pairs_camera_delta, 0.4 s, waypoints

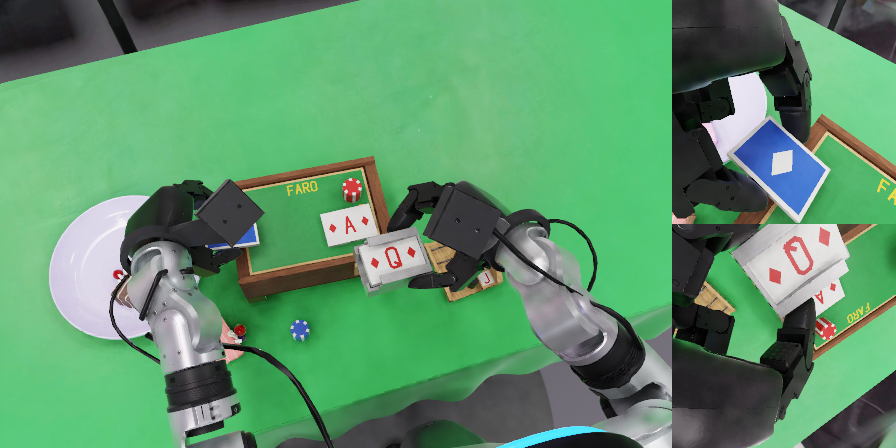R 77 32 644, -67 48 56, -29 -87 39, 53, tips 12 47 133, 11 111 128, -32 41 64. L -133 10 713, 51 19 84, 29 88 -38, 43, tips 3 -59 124, 2 -111 133, -39 -44 57. Camera 771, 0 -40 -92

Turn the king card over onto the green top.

R: position x=+0 y=+0 z=+0 rotation rx=-0.1 ry=+0.0 rz=+0.0 grip=-17 thumb thumb_x=+0 thumb_y=+0 thumb_z=+0 index index_x=+0 index_y=+0 index_z=+0 | L: position x=+5 y=+3 z=+9 rotation rx=-0.1 ry=+0.1 rz=+0.2 grip=-10 index index_x=+0 index_y=+0 index_z=+0
